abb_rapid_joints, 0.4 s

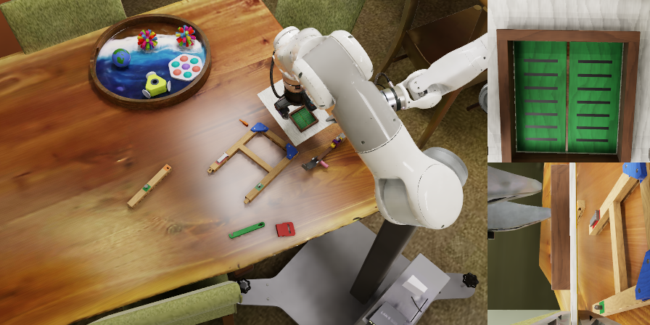R joints -36 -14 -21 -113 132 -1 35, 347 -51 120, 50 85 -18, 0 -20 -98, 3. L joints -40 -86 61 -90 0 -39 -13, 432 -3 141, 0 -21 -98, 25 95 -20, 77. Camera -33 693 1204, 36 -36 -86, -71 -70 0
T_ROB_R: MoveAbsJ [-35.9,-14.2,-20.8,-113.4,132.3,-1.5,34.6], vmax, fine, tool0;
T_ROB_R: g_MoveTo 2.9;
T_ROB_L: MoveAbsJ [-39.7,-85.9,60.9,-90.3,0.4,-38.7,-13.3], vmax, fine, tool0;
T_ROB_L: g_MoveTo 76.9;

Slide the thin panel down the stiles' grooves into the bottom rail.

T_ROB_R: g_MoveTo 0.0;
T_ROB_L: MoveAbsJ [-38.9,-86.2,60.8,-90.1,0.8,-38.0,-13.1], vmax, fine, tool0;
T_ROB_L: g_MoveTo 77.5;
